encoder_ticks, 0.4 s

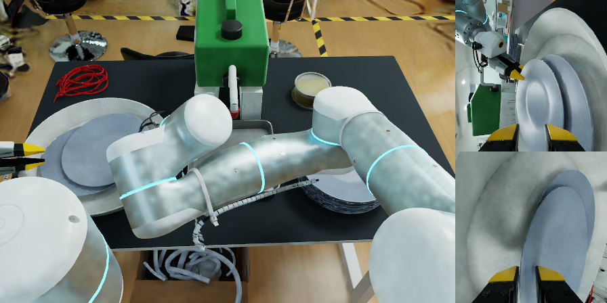R joints 19 20 -114 109 40 162 -127, 681 245 50, 29 53 -80, 25 76 60, 19. L joints 86 99 43 87 8 20 129, 660 485 91, 37 -88 -31, -16 26 -95, 28. Camera 57 38 845, 63 -2 -78, -2 -100 1
2267,2279,754,3283,2507,3891,602,19,3030,3176,2536,3043,2136,2271,3512,28

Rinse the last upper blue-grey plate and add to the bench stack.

2171,2262,799,3325,2431,3831,667,0,3030,3175,2536,3043,2136,2271,3512,29
